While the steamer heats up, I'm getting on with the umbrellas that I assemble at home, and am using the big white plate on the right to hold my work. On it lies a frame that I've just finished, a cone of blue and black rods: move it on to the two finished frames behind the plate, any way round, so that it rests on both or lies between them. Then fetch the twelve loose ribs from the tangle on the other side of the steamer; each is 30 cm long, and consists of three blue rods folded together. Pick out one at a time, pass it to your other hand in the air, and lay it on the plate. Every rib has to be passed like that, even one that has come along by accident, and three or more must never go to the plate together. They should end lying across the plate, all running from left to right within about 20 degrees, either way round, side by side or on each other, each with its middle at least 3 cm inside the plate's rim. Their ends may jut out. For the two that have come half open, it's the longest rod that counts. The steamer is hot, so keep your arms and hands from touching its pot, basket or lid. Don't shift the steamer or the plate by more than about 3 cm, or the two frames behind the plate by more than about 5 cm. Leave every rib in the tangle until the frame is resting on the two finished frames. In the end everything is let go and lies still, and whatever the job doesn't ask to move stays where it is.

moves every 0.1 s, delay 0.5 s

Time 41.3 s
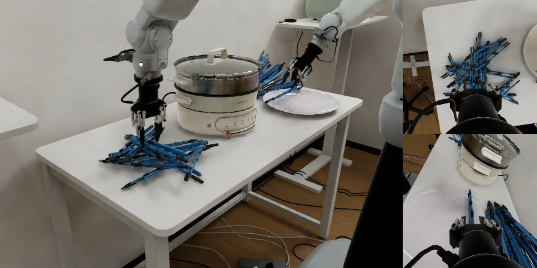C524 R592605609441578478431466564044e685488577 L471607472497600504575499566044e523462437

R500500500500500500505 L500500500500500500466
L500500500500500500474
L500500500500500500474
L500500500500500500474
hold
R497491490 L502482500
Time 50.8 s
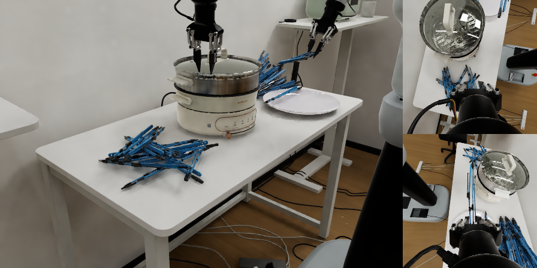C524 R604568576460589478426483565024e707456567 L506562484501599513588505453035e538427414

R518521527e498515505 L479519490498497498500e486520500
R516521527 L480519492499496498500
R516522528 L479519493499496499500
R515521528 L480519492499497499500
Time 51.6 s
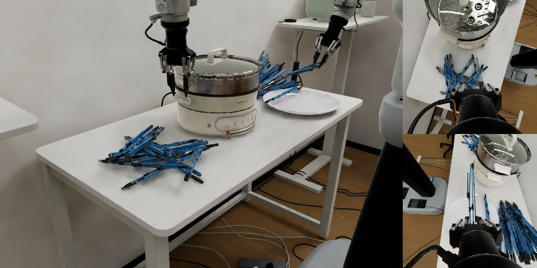C524 R617583597460589478426483566024e705463570 L490576477503599510592501461035e529440417

R508524528e479522509 L479518492499497499500
R499525524 L479518492498496499500
R491525521 L480519492498496499500e491525503
R477521510499499499490 L479519494499497499500e491526502
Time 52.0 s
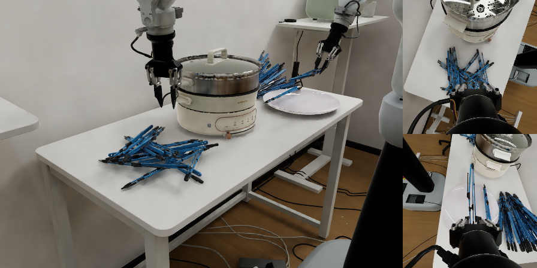C524 R622591608461589478427484566024e698467573 L482583474504600508594498466035e525447420

R471516502 L481517493499497499500
R477510497e484512502 L487511495
R490512501e492514501 L488511497499499499500
R499516505 L488512498500498499500
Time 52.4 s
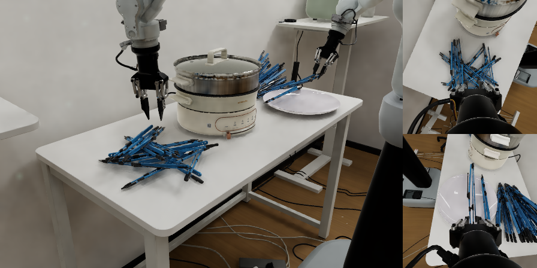C524 R622599619460589478427484567024e689474576 L474590470505600506596496471035e522455422

R502518505 L487512497
R500514503 L492509500499499499500
R499511502 L493508500
R499509502 L494507502
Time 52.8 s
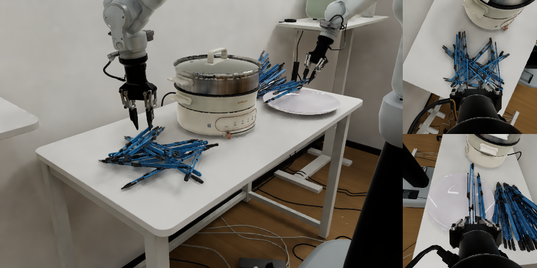C524 R614604620461589477426485566024e680480578 L468595468507600505596495474035e520463423

R499508502e501511500 L496505504
R499507502e502511499 L497505505500500500500
R499507502 L498505505
R502507503 L498505504
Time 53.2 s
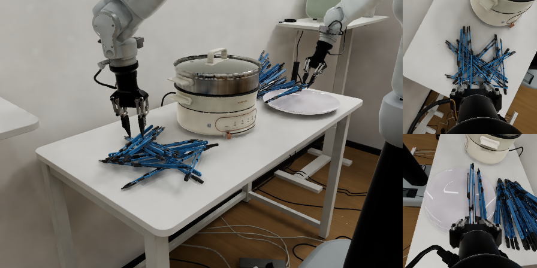C524 R615609622462590477427485566024e677485578 L463599465507600504597494478035e519468424

R500504501 L500503505499501499500
R498502499 L502502506
R497500499 L502501507
R497500499 L503501506
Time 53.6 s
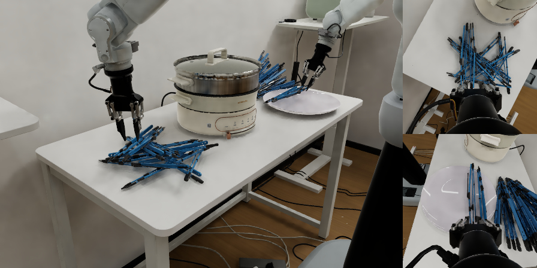C524 R615612623462590477426485566023e676488578 L461601464507600504598494479035e518471425

R498500499 L503501506
R498500499 L503500504
L502500502
hold
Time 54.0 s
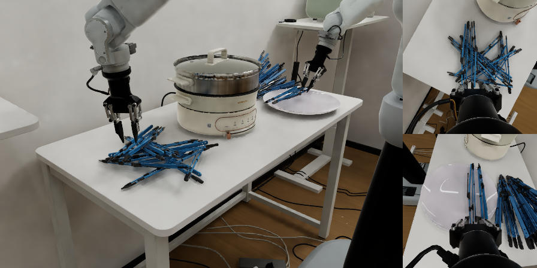C524 R616613624462590478427485566023e676489578 L460602464508600503598493479035e518473426

hold
hold
hold
R500498499500500499522 L500503501
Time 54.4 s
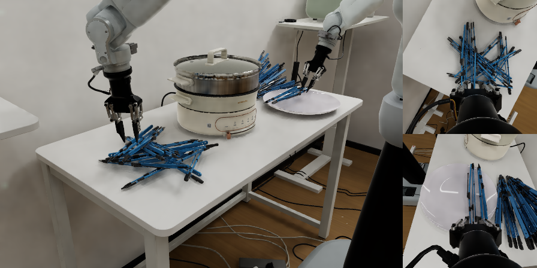C524 R615613623462590477427485566023e676490578 L460602465508600503597493478035e518473427

R500495499500500499522 L500506501
R500494499500500500519 L501508500
R502494499500501500507 L501509500
R504495499 L501508501
R503494499 L501508501501500500500
R503494500 L500508501
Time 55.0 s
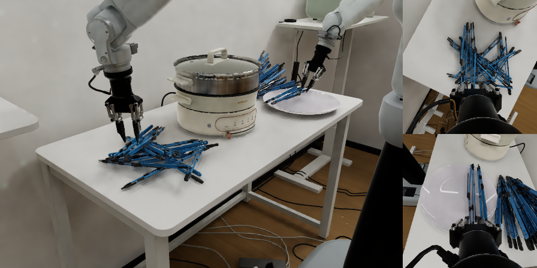C524 R614612623462590477426485566038e676489578 L460603465508600503597493478035e518474427

R503494500e511499499 L500509500
R503494500e511500499 L500509500
R501493499 L501508501
R502494498 L501508501
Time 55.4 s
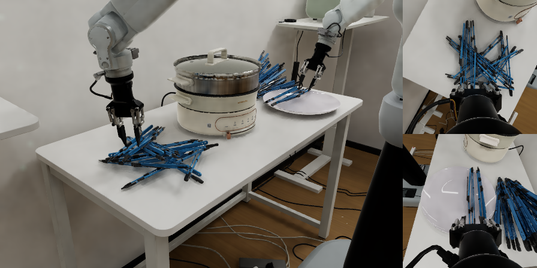C524 R614610622461589477427485567044e677487578 L461605465508600503597493478035e518476428

R501493499 L501508501
R502495500 L501507501
R503498500 L500504501
R503500500
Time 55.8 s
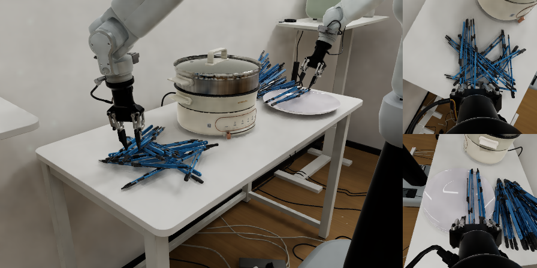C524 R615608622462590477427486567044e680486578 L461609465508600504597493478035e518478428

R503500500
R503500501
R503500501
R503501500
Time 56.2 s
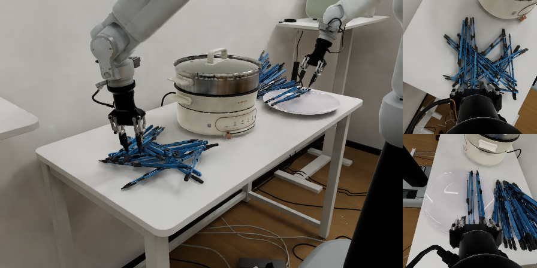C524 R614606621461589477427485567044e682485578 L461611466508600503597493478035e518480428

hold
hold
hold
hold
R500500500500500500506 L500500500501500500465
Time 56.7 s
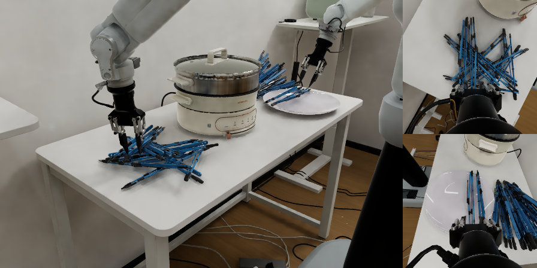C524 R615606622462590478427485567044e682485578 L461611466508600504597493478035e518480428

R500500500500500500506 L500500500501500500465
R500500500500500500505 L500500498500500500476
L500500497500500500483
L500500498500500500483
L499500498500500500483
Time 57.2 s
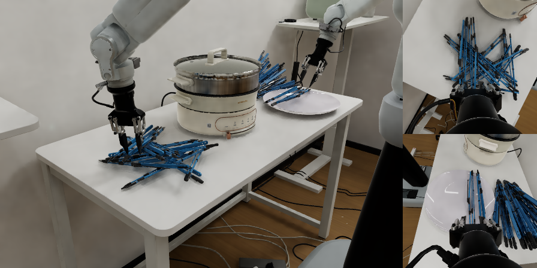C524 R615606621462590478427486567046e682485578 L461611466508600504597493478024e518480428

L499500497
R497498495 L499491497
R494496489 L499482497
R490492481 L496473492
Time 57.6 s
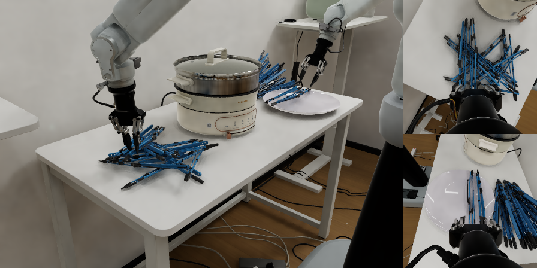C524 R615606621462590478427486567050e682484578 L462611466508600504597493478017e518480428

R488491478 L495470486
R487489475 L492478474501501501490
R487488474 L490487468
R486487474 L498494464501502501490
R486487475e516496497 L506494466501504501490e500486465
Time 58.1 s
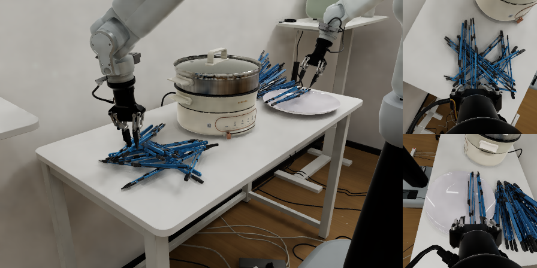C524 R613605618462590478427486567050e684482577 L461606466508600504597493477017e518476426

R486487475e516498497 L520491476502505501490e503478461
R485486474500499502500 L530488488504505501490
R486486474 L537486497503506501490
R486485475 L538486497503505501490
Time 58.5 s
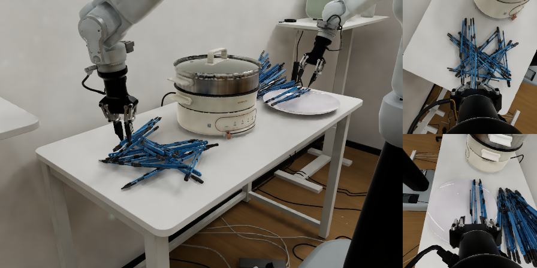C524 R608601608462590478427486567050e689478577 L458599454506600505597495475017e518468417

R485484476 L538486499502505500490
R485484476 L538486499502505500490
R485483476 L537486502502505501490e512483472
R486483476 L537486502502504501490e512486471
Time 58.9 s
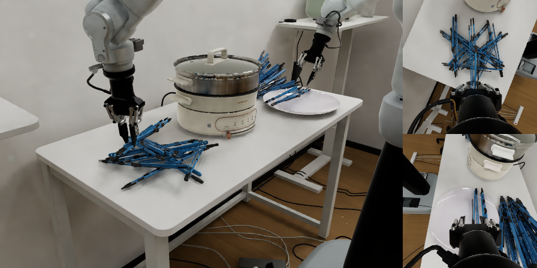C524 R604597599462590478427486567050e693477576 L466596447504600507595498468017e520460406

R486483477e509501498 L537486508503504501490
R485483477e508502498 L536486509503505501490
R486483476499499502500 L536487510502505501490
R487483475 L535487512502504501490
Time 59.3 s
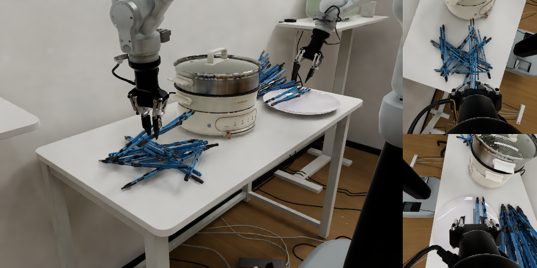C524 R599591589462590478427485567050e696475575 L481590446503600509592501461017e525450395

R487481477 L533486515502504501490
R486480477 L532487516502504501490
R486481478 L531487519502505501490e505495493
R486481477 L531487521501505501490e504496496
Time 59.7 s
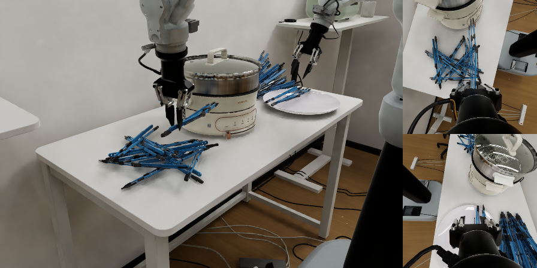C524 R594585580462590478427485566050e698474574 L495584449501599513589505455017e529445388

R485481476 L528487524502504502490
R485481476501499502500 L528487525502504501490
R486481476e499500500 L526487526501505501490
R487481476 L524488527501505502490
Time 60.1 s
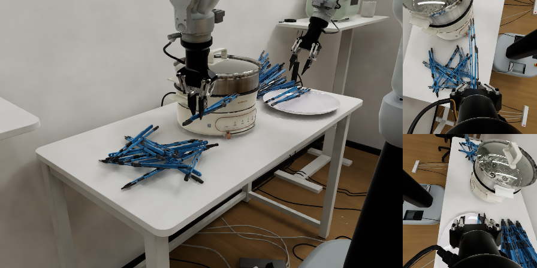C524 R591580572461589478427485566050e698473574 L506580454500599515587507451017e532441385

R486482476 L524489528501504502490
R487483476 L524490528501504501490
R486481475 L522490529501504501490
R486481475 L521491529500504501490e503486531
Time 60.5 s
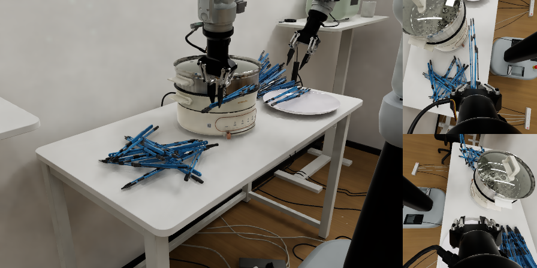C524 R586573564460589479427484566050e698471574 L517575464500599517584510447017e533440385

R486481476 L522491529500504502490e505484534
R487482476 L521491530501505502490
R486482476 L521491529501504501490
R487482475 L520491529501504501490
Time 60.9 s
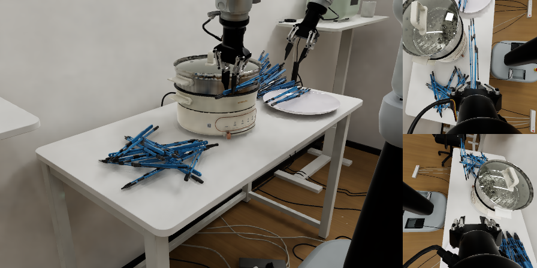C524 R581566554460589478427484567050e695470574 L526570476499598520581513443017e533436393

R487482475 L520491530501504502490e510485535
R487482475 L521491530500504502490e514483538
R486483475e482480498 L519487529500504502490
R486484476500498502500e481477497 L516484526501503502490
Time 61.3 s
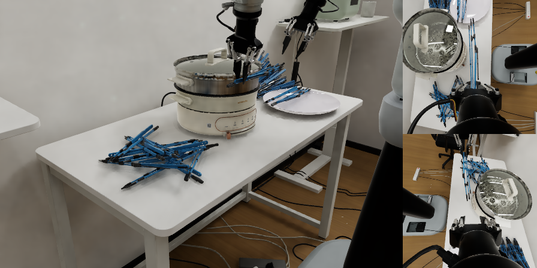C524 R576559545460589478427484567050e691468575 L534566488498598522578515439017e534432404

R492490485 L510489517e515486519
R491495486 L507488511e519482516
R489498485e479484497 L504486508
R488498483e477480496 L505485508
